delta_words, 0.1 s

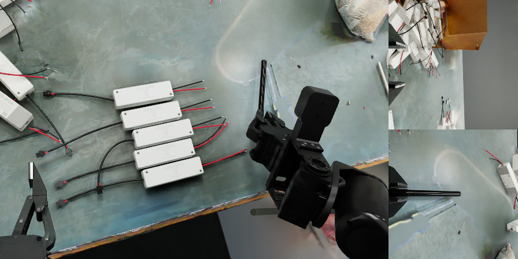R 329 688 204, 7 73 68, 99 2 -11, 12. L -71 513 62, -9 27 96, 100 0 9, 43. Camera 719, 27 93 24, 96 -28 0

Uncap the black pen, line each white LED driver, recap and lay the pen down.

R right 2 down 8 away 2 cw 1 close 12 L left 1 near 4 tipaway 1 ccw 1 tipleft 1 open 1
